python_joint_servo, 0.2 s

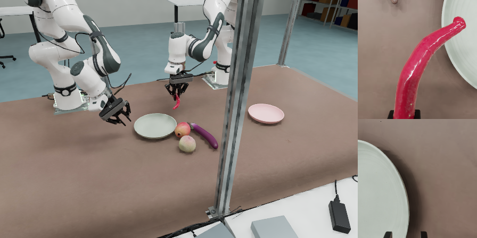R joints 18 10 7 -137 49 144 -27, 432 -243 100, -8 47 -88, 14 -87 -48, 30. L joints -9 21 -47 -127 20 139 -72, 299 62 109, 1 -2 -100, 1 -100 2, 20. Camera 1473 -339 775, -79 28 -55, 33 94 0
right.servo_j([0.318, 0.170, 0.120, -2.394, 0.860, 2.522, -0.468])
right.gripper.move(0.030)
left.servo_j([-0.155, 0.359, -0.824, -2.211, 0.354, 2.431, -1.258])
left.gripper.move(0.020)

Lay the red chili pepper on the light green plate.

left.servo_j([-0.362, 0.620, -0.686, -1.814, 0.451, 2.248, -1.357])
left.gripper.move(0.000)
